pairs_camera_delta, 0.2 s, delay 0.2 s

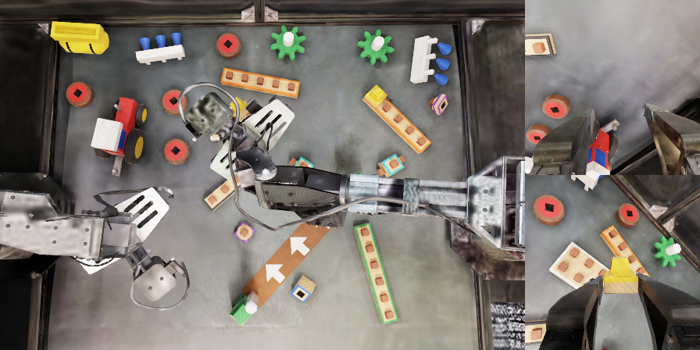R -32 -108 738, -18 -57 80, 70 -65 -29, 30. L -212 80 728, -5 7 100, -75 65 -8, 51. Camera 861, -1 -12 -99

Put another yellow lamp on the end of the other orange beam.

R: position x=-8 y=-2 z=-16 rotation rx=+1.3 ry=-2.5 rz=-0.3 grip=-30 | L: position x=-13 y=+2 z=+5 rotation rx=-4.0 ry=-4.1 rz=-16.6 grip=+1
